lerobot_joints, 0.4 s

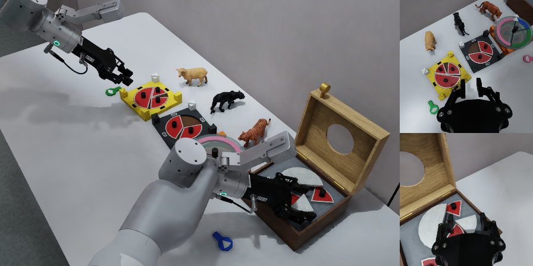R joints 40 16 -49 -70 62 6 -71, 632 -261 71, 75 -52 -42, -57 -82 0, 55. L joints -85 69 101 -110 -94 30 16, 504 202 142, 62 -34 -71, -49 -87 0, 22. Camera 203 -529 717, 41 58 -70, 82 -57 0
{"right_j1.pos": 39.7, "right_j2.pos": 16.5, "right_j3.pos": -49.5, "right_j4.pos": -69.5, "right_j5.pos": 62.1, "right_j6.pos": 6.0, "right_j7.pos": -70.8, "right_grip.pos": 77, "left_j1.pos": -85.4, "left_j2.pos": 69.2, "left_j3.pos": 100.8, "left_j4.pos": -110.0, "left_j5.pos": -94.4, "left_j6.pos": 30.1, "left_j7.pos": 15.9, "left_grip.pos": 31}

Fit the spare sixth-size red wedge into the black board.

{"right_j1.pos": 39.9, "right_j2.pos": 16.2, "right_j3.pos": -49.2, "right_j4.pos": -69.4, "right_j5.pos": 62.3, "right_j6.pos": 6.4, "right_j7.pos": -70.8, "right_grip.pos": 0, "left_j1.pos": -85.4, "left_j2.pos": 69.2, "left_j3.pos": 100.8, "left_j4.pos": -110.0, "left_j5.pos": -94.4, "left_j6.pos": 30.1, "left_j7.pos": 15.9, "left_grip.pos": 31}
